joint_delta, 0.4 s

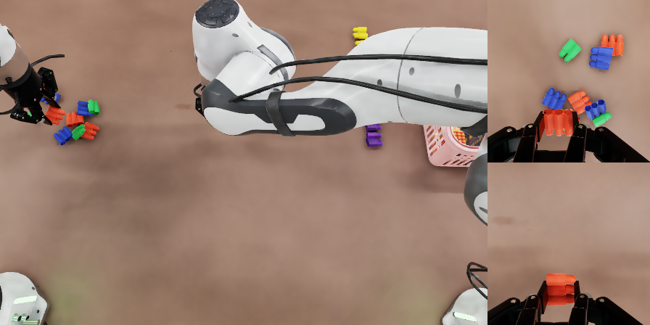R joints 45 42 9 -83 -7 125 55, 427 51 98, 0 0 -100, 5 -100 0, 36. L joints -16 1 9 -148 0 148 -81, 437 483 98, -1 0 -100, 96 -27 -1, 40. Camera -2 0 892, 38 1 -93, 3 -100 0

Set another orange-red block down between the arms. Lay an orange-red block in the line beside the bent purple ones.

R464414502343504571477464 L451521469516477508422460
